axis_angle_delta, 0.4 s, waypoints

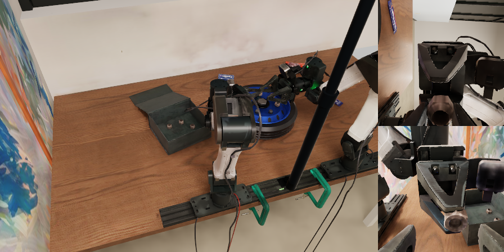R 253 -8 230, -5 100 -1, 100 5 -3, 52. L 258 28 231, 20 -98 -2, 4 -1 100, 20. Camera -487 511 912, 68 -21 -70, -29 -96 0

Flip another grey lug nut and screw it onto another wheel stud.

right position: 0.6 1.6 0.0; rotation: 0.11 -0.17 -0.98 2.0; gripper: 5.2
left position: 0.0 0.0 -0.1; rotation: -0.45 -0.89 -0.04 0.6; gripper: 1.3
